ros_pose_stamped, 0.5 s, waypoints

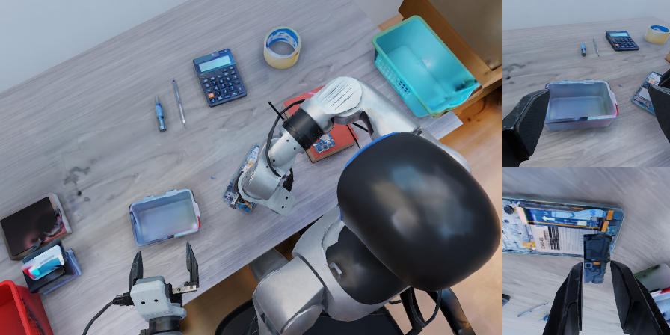R 208 87 60, 21 13 -97, -54 84 -1, 22. L 166 274 161, 89 -40 -24, -39 -92 6, 82. Camera 47 167 791, 26 -16 -95, -54 -84 0
right_pose: {position: {x: 0.2077, y: 0.0873, z: 0.0597}, orientation: {x: -0.279, y: 0.952, z: 0.033, w: 0.122}}
right_gripper: {position: 0.0222}
left_pose: {position: {x: 0.1655, y: 0.2744, z: 0.1614}, orientation: {x: 0.775, y: -0.141, z: 0.598, w: 0.146}}
left_gripper: {position: 0.0822}

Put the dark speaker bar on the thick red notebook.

right_pose: {position: {x: 0.2155, y: -0.0998, z: 0.0833}, orientation: {x: -0.027, y: 0.992, z: 0.001, w: 0.126}}
right_gripper: {position: 0.0062}
left_pose: {position: {x: 0.1655, y: 0.2742, z: 0.1616}, orientation: {x: 0.775, y: -0.142, z: 0.598, w: 0.146}}
